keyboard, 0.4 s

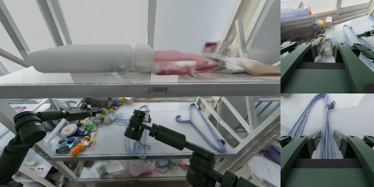R 32 593 510, 11 81 58, 98 0 -18, 37. L -291 471 492, 40 57 72, 87 0 -49, 26. Base. Camera 622, 0 55 83, 100 0 0

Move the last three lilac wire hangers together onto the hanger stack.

R> d1 f8 z2
